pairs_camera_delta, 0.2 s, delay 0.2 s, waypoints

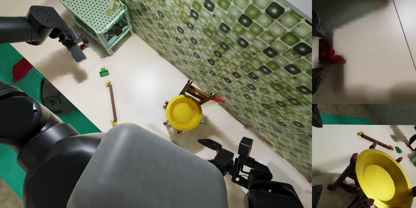R 143 173 684, -73 -28 62, 68 -35 64, 92. L -412 -315 898, -13 -7 99, -86 50 -8, 51. Camera 851, 0 -15 -99

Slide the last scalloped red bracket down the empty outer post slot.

R: position x=+0 y=+0 z=+0 rotation rx=+0.3 ry=+0.3 rz=-0.2 | L: position x=+1 y=-1 z=+0 rotation rx=+0.1 ry=+0.1 rz=-0.2 grip=-51
